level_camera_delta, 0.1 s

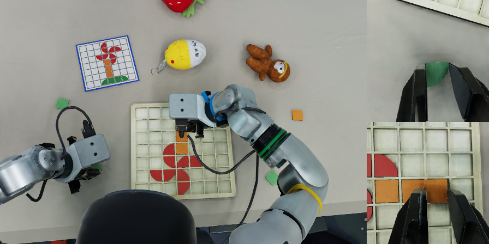R 62 825 311, -50 86 5, -4 -8 100, 24. L -120 816 209, 43 88 22, 37 5 -93, 23. Camera 850, 7 93 35, 100 -7 0

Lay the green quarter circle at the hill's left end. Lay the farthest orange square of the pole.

R498499504503499500496 L500500500500500500497
